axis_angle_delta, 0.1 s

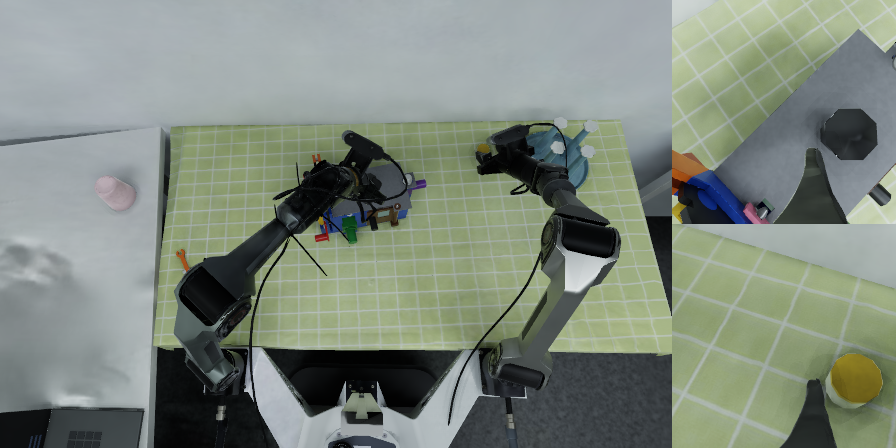R 519 -338 39, 67 27 -69, 37 -93 -1, 50. L 377 -13 184, 41 -28 -87, -56 -83 0, 47. Camera -4 -1 999, 33 5 -94, 0 -100 -6

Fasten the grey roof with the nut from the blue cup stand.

right position: 0.6 0.6 -0.7; rotation: -0.33 -0.29 -0.90 0.9; gripper: 5.0
left position: 0.0 0.0 0.0; gripper: 4.7
